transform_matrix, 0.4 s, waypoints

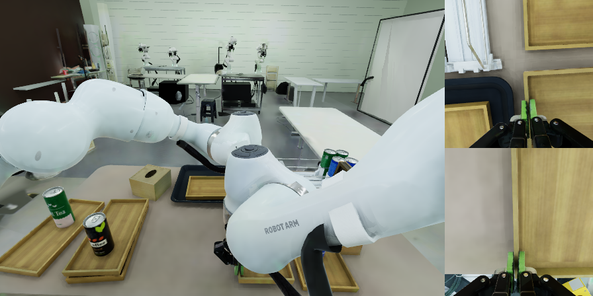R 253 -67 42, 0 0 -100, 1 -100 0, 6. L 503 -147 43, 0 -21 -98, -100 -1 1, 6. Camera -85 -19 558, 90 1 -44, 2 -100 2
right matrix: 1.000 0.013 -0.001 0.253 0.013 -1.000 -0.001 -0.067 -0.001 0.001 -1.000 0.042; gripper: 0.006
left matrix: 0.015 -1.000 -0.004 0.503 -0.978 -0.014 -0.206 -0.147 0.206 0.007 -0.979 0.043; gripper: 0.006

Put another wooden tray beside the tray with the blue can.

right matrix: 1.000 -0.003 -0.002 0.252 -0.003 -1.000 -0.002 -0.087 -0.002 0.002 -1.000 0.022; gripper: 0.000
left matrix: -0.005 -1.000 -0.005 0.501 -0.979 0.006 -0.203 -0.172 0.203 0.004 -0.979 0.023; gripper: 0.000
